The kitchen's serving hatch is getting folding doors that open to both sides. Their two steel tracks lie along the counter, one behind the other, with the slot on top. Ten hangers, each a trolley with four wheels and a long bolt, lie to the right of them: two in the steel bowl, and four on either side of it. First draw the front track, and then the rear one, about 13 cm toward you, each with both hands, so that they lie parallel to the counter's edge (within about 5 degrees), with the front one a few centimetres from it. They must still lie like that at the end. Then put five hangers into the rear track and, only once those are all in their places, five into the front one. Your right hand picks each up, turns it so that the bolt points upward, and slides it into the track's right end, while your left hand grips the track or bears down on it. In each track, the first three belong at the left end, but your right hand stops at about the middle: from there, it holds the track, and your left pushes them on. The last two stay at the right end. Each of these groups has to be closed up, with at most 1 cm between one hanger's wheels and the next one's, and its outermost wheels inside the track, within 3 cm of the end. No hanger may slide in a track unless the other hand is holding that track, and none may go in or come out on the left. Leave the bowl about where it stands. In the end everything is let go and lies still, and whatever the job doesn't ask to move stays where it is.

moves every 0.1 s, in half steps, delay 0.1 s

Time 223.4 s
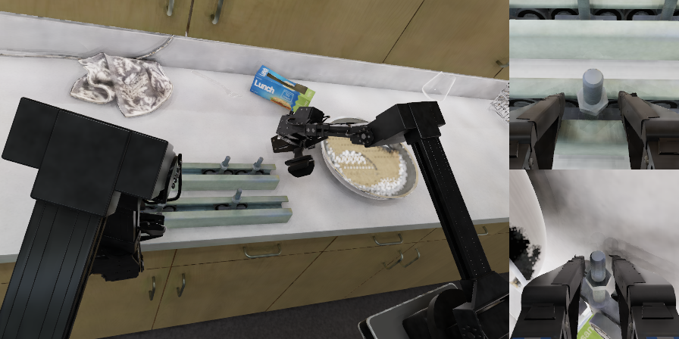C548 R592675439557568547423564501015 L478668356480552583597503522040

R499498502500500500489 L502534479490500498500
R500500500500500500489 L502534479490500498500
R500500500500500500489 L502534479490500498500
R498498499 L500534478490500498500
R498498499 L501534477489500500500
R490484498 L502534479490500498500
R484472497 L503534477490500498500
R482448497501498498490 L503534477489500500500
R476424496502496496490 L501536477487500499500
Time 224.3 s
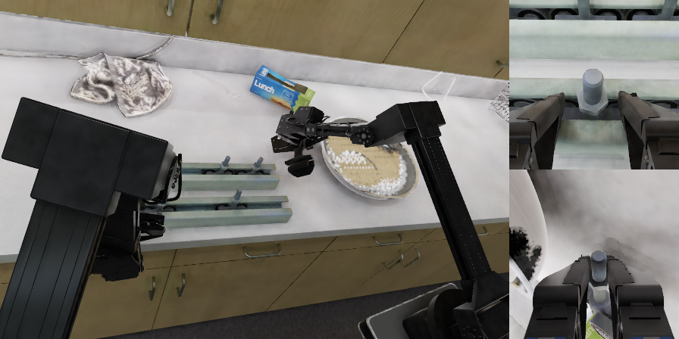C548 R592675438557568546423564500011 L478668356480552583597503522040

R483402499502480479490 L500534478490500498500
R492384503503466462490 L500534478490500498500
R502380505503446441490 L502534479490500498500
R507382505503432425490 L502534479490500498500
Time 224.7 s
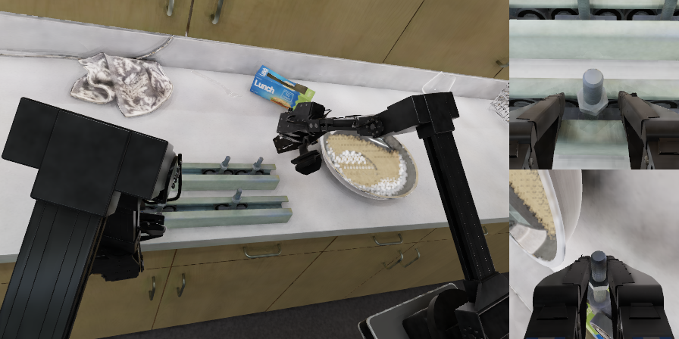C548 R591665435560560552436575487011 L478668356480552583597503522040

R502382510502422418490 L501536477487500499500
R496382514502416414490 L501536477487500499500
R487386514503414416490 L500534478490500498500
R485394511505414417490 L503534477490500498500
